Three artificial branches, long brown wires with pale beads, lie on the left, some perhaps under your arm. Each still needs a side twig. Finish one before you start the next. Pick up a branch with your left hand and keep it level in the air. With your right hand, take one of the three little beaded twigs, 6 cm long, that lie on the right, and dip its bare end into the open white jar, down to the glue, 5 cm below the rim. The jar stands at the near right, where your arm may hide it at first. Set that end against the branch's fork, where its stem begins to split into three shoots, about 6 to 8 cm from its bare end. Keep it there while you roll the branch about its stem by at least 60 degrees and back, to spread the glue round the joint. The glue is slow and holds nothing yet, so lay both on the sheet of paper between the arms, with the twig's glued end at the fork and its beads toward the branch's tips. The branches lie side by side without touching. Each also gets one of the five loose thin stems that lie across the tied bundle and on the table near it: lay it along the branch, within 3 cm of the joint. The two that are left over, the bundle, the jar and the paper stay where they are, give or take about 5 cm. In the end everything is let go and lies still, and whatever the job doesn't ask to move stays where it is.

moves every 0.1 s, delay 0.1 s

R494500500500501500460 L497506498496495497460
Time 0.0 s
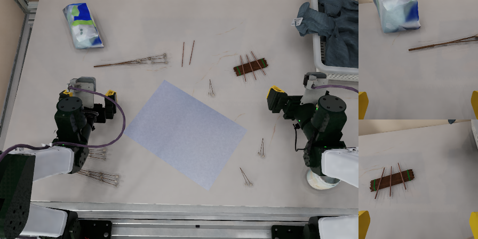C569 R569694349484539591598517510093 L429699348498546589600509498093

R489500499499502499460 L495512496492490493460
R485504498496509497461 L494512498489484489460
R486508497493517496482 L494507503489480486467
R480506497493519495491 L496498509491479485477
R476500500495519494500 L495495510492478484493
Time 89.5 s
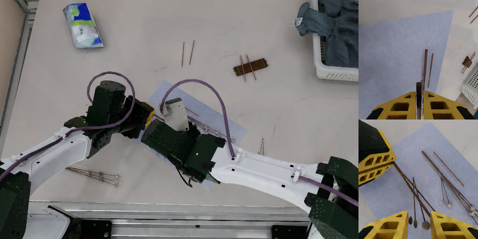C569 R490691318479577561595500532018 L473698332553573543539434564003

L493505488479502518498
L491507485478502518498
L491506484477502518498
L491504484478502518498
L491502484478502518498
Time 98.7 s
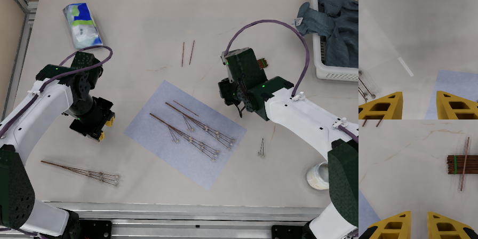C569 R529697352484583553595499531013 L442695317512599491546502589028

R517498526495498500500 L459493483505498503500
R522498529495500500500 L454492482505497504500
R522499527495500499500 L455493483506499504500
R519500525495499499500 L457494483505500505500
R516500523495499500500 L456497483505499505500
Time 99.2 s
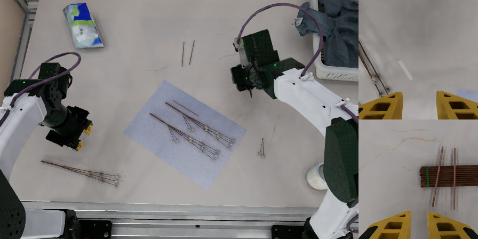C569 R539699362486586549596499529013 L427695311512599493540501592028

R515500521495499500500 L456498484505499505500
R514500520496499500500 L456499485505499505500
R507498513497499501500 L469497491505501505500
R504497509 L473498493505501505500
R502496507 L475499493505500505500
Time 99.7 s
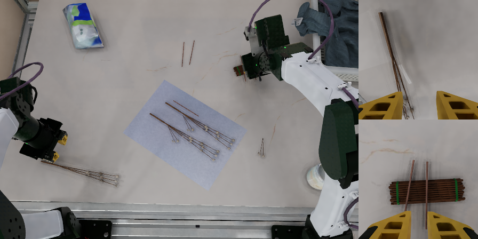C569 R546701371488588546596499527013 L412697305510599495535501594028

R502495509499499501500 L474500492505498505500
R502495509 L475499493504498505500
R502495507 L479498496504499505500
R500495505 L484496498504500505500
R499494504499500501500 L487497497503499505500
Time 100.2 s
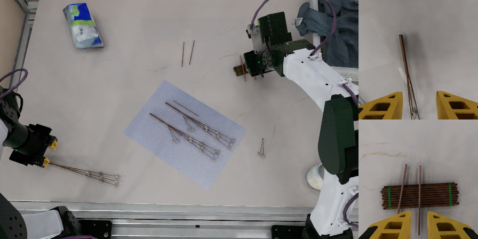C569 R548702373489588545596498527013 L404699302510599497532500595028

R497493504 L488497496503498504500
R497493503 L488497495502496504500
R497493503 L487497494502496504500
R497494503500501502500 L488497495502496503500
R497494503 L489497495502496503500
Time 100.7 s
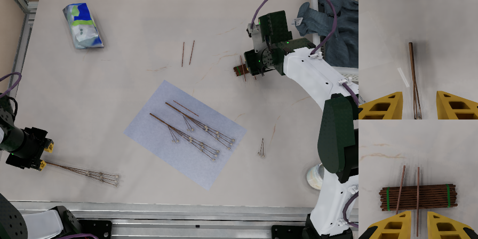C569 R548702373489588545596498527013 L402700300510599497529500596028

R498494502 L491496497502497504500
R498496501 L493496499502499504500
L494495500502500504500
L494495500502499504500
L494495500502499504500
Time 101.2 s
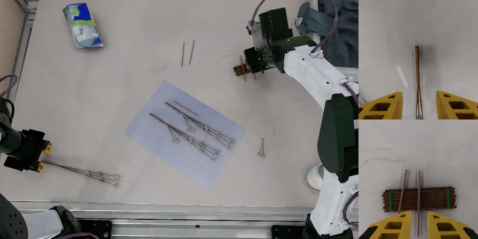C569 R548700374488588545596499527013 L401701299510599497526501596028

L494495500502499504500
L495495500502500503500
L496496500
L497498500
hold
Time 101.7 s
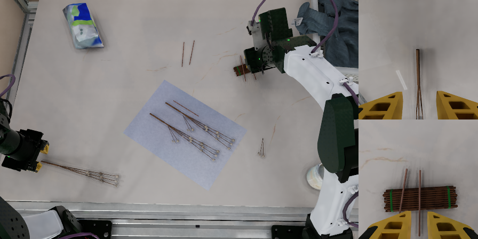C569 R548700374488588545596500526013 L400700299507600498526500597028

hold
hold
hold
R498504507
R497508513
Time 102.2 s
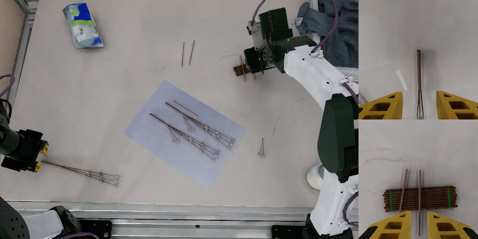C569 R548700374488588545596500526013 L400700299507600498526500596028

R494513521
R494514523
R494512521500501500500
R495510516
R496509511501501500500
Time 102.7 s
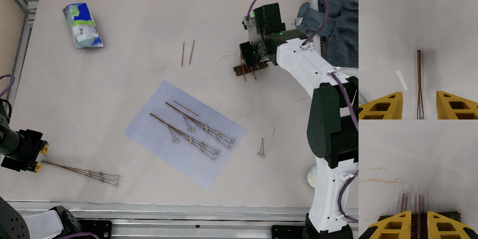C569 R546705383488588546597500526013 L400700299507600498526500596028

R497508506
R498508503
R498507504
R498505504
R498506504
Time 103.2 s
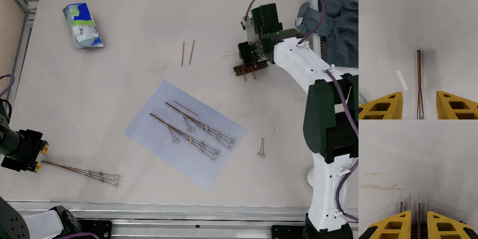C569 R545708384488589545597501525013 L400700299507600498526500596028

R498507503
R499509501
R499512499500500499500
R500512498
R500512497
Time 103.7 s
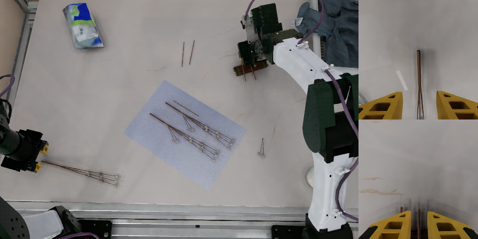C569 R545709385487588546597501525013 L400700299507600498526500596028

R500510497
R500508497
R500507498
R500507497
R500506498
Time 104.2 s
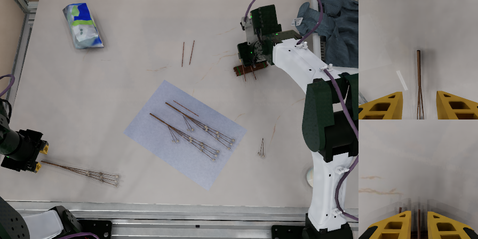C569 R545710385488588545597501525013 L400700299507600498526500596028

R501504499
R501502500
hold
hold
hold
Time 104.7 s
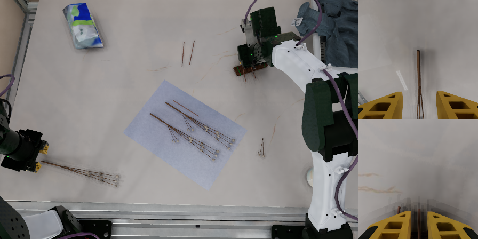C569 R545712384488588545597501525013 L400700299507600498526500596028

hold
R501499500500500500487
R501499500500500500487
hold
hold
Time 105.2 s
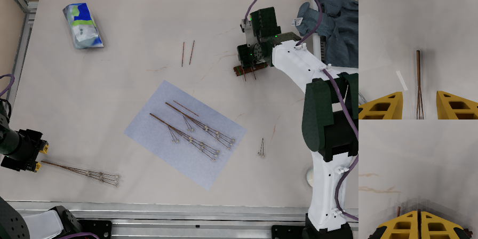C569 R545712384488588545597501525001 L400699299507600498526500596028

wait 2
R500493500
R500488500
R500477496499499499499
R501467492497499499499
R485456486500494500499
R468444483504489502499
R456446479507486503499
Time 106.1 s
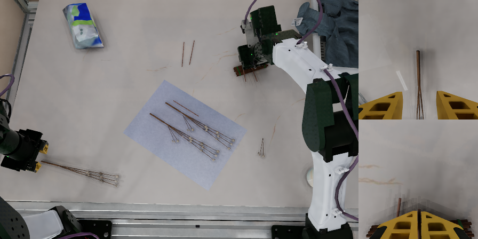C569 R545710382488590541597501526001 L400699299507600498526500596028

R450453476508484503499
R453467472506483502499
R457479472505484502499
R459481473505484503499
R457477473505484504499
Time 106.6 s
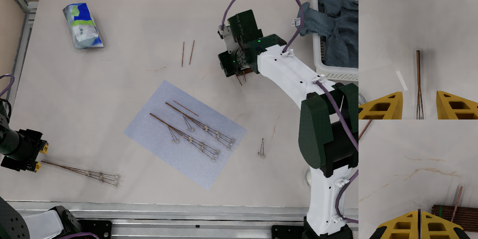C569 R529704372482589541591500541001 L400699299507600498526500596028

R466472484506488505499
R465469484507487505499
R464471481507487505499
R459474475506485505499
R465474480505487505499
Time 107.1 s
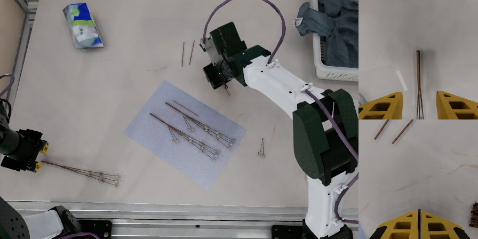C569 R517704364477589539586500552001 L400699299507600498526500596028

R464474481505487505499
R464474480505487505499
R459474474505485505499
R466474478505487505499
R466474478505486505499
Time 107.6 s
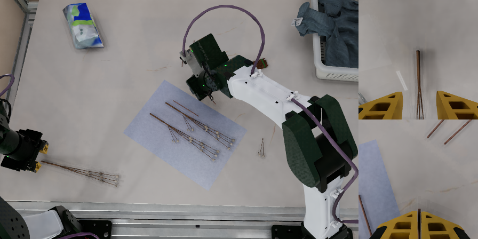C569 R504704356471589536578500562001 L400699299507600498526500596028

R465473478505486506499
R460473475505485506499
R465474478504487506499
R464474478505487506499
R462473480505487507499
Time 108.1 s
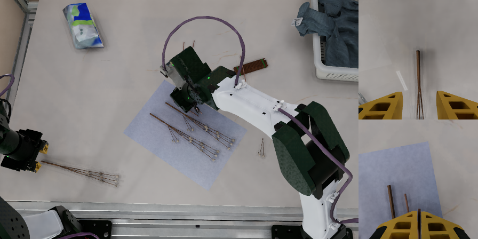C569 R492704347466588532569500572001 L400699299507600498526500596028

R457473478506485507499
R453481478506485508499
R455488483506486508499
R465490491506490508499
R477500497504493506499
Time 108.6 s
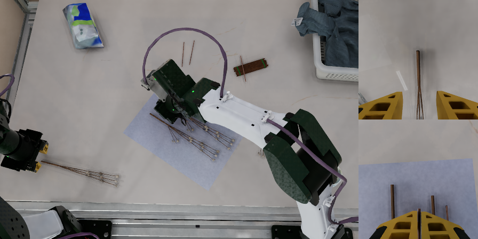C569 R480702340459586532560499580001 L400699299507600498526500596028

R485508499502495504499
R490512498501495503499
R493515495499495501499
R494513494499495501499
R494509495500495502499
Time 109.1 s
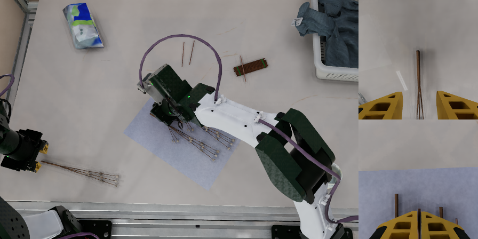C569 R478706340458585532559499581001 L400699299507600498526500596028

R494508495500495502499
R494508495499495501499
R493505496500495502499
R494505495499495501499
R494505495499495501499
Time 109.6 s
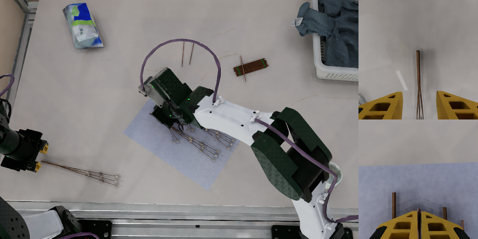C569 R478710340458585532559499581001 L400699299507600498526500596028

R494504495499495501499
R494503495499495501499
R494501495499495502499
R494500495500495502499
R494500496500495502499
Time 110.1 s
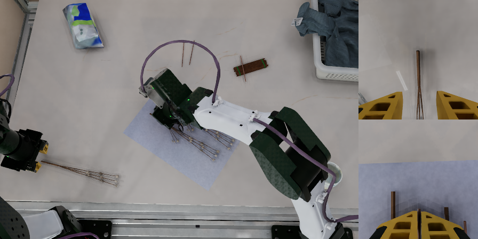C569 R479711340459586531559499581001 L400699299507600498526500596028

R494500496500496502499
R494499496500496502499
R496500497
R497500497
R498500498
